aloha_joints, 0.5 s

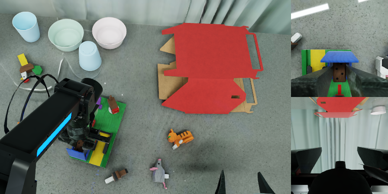R joints -4 2 0 -4 -1 0, 244 -267 234, 99 -5 -15, 5 100 -1, 83. L joints -20 133 98 -67 1 -3, 356 125 68, -23 7 -97, 29 96 0, 24. Camera 168 6 853, 40 -9 -91, -2 -100 8
[-0.342, 2.317, 1.704, -1.163, 0.010, -0.057, 0.28, -0.066, 0.041, -0.001, -0.070, -0.016, -0.001, 1.00]

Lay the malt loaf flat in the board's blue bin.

[-0.341, 2.350, 1.689, -1.122, 0.009, -0.057, 0.13, -0.066, 0.041, -0.001, -0.070, -0.016, -0.001, 1.00]
